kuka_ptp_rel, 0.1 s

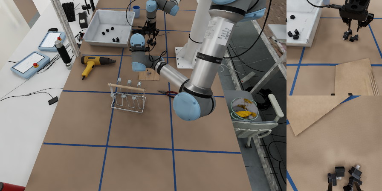R joints 25 -56 107 -110 107 0, 342 -150 99, -5 -16 -99, 93 -36 1, 38. L joints -46 -107 -102 -146 -135 4, 429 187 222, -1 -65 -76, -100 1 0, 24. Camera 377 1111 1000, 2 -57 -82, -100 -3 0

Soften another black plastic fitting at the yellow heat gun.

R: GRIP(38.0)
L: GRIP(23.2)
